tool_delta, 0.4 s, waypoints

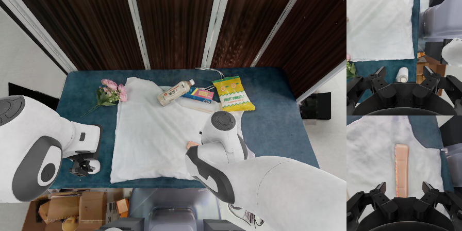R 132 778 189, 0 100 0, -36 0 -93, 85. L -281 566 118, 1 100 -1, 1 -1 -100, 85. Camera 878, -3 91 42, 100 3 0

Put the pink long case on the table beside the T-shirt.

R499493574500500499500
